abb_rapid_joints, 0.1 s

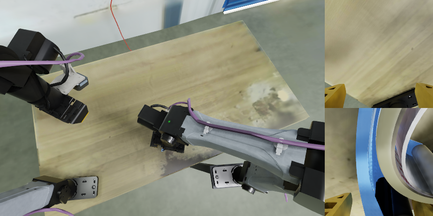R joints 59 101 63 -54 -9 73, 128 -44 41, -16 6 -99, -25 -97 -2, 61. L joints -15 85 78 -82 0 16, 241 247 172, 0 0 -100, -50 -86 0, 70. Camera 88 -6 610, 31 -5 -95, -7 -100 3
T_ROB_R: MoveAbsJ [58.9,101.1,63.1,-53.5,-9.5,73.2], vmax, fine, tool0;
T_ROB_R: g_MoveTo 61.4;
T_ROB_L: MoveAbsJ [-14.8,85.2,77.7,-82.2,0.1,15.6], vmax, fine, tool0;
T_ROB_L: g_MoveTo 69.7;

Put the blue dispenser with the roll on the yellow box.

T_ROB_R: MoveAbsJ [58.8,101.2,63.2,-54.4,-9.7,73.3], vmax, fine, tool0;
T_ROB_R: g_MoveTo 60.7;
T_ROB_L: g_MoveTo 70.6;
